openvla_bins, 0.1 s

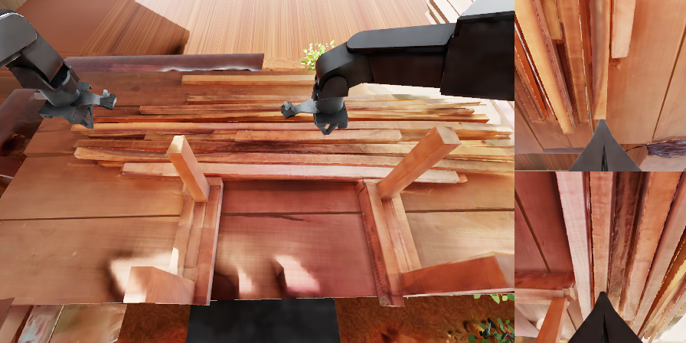R 176 -102 581, 19 51 84, 2 -86 52, 0. L -422 -116 572, -8 49 87, -3 87 -50, 0. Base. Camera 618, 0 -50 -86

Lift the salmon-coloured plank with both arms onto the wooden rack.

128 126 131 132 125 129 104 124 133 133 128 125 127 102 128 128 128
